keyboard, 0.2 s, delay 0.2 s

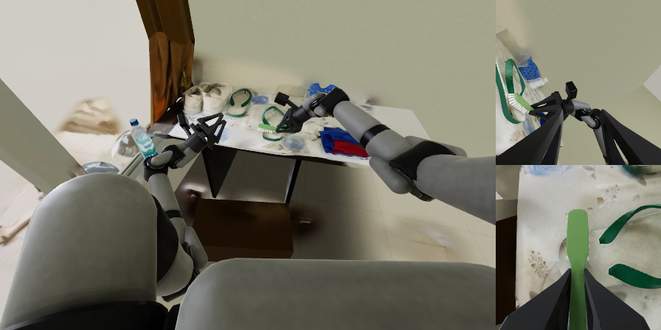R 121 437 614, -62 75 24, 35 -1 94, 14. L -87 341 532, 70 -38 60, -8 -88 -47, 42. Base. Camera 482, 0 72 69, 100 0 0

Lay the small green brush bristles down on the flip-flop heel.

R> f4 x14
